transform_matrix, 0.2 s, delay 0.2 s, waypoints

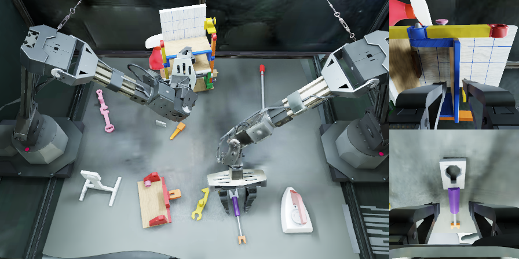R -179 -102 13, -50 -6 -86, 10 -99 2, 40. L 231 38 199, 100 -2 0, 0 -1 100, 21. Camera -428 0 810, 54 2 -84, 2 -100 -1
right matrix: 0.860 0.099 -0.500 -0.179 0.077 -0.995 -0.064 -0.102 -0.504 0.017 -0.864 0.013; gripper: 0.040
left matrix: 0.025 -0.001 1.000 0.231 1.000 -0.007 -0.025 0.038 0.007 1.000 0.001 0.199; gripper: 0.021

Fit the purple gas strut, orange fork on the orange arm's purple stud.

right matrix: 0.860 0.099 -0.500 -0.179 0.080 -0.995 -0.061 -0.102 -0.503 0.012 -0.864 0.013; gripper: 0.000
left matrix: 0.026 0.001 1.000 0.231 1.000 -0.002 -0.026 0.038 0.002 1.000 -0.001 0.199; gripper: 0.022
